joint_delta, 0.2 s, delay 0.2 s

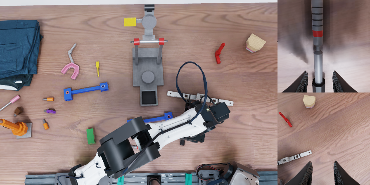R joints -24 60 89 -78 3 3, 208 -353 346, 57 -31 -76, -47 -88 0, 25. L joints -67 123 91 -58 2 -51, 161 -115 27, -3 1 -100, -24 -97 0, 28. Camera 22 55 891, 33 0 -94, -1 -100 0

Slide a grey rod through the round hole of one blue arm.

L500507481523499488501
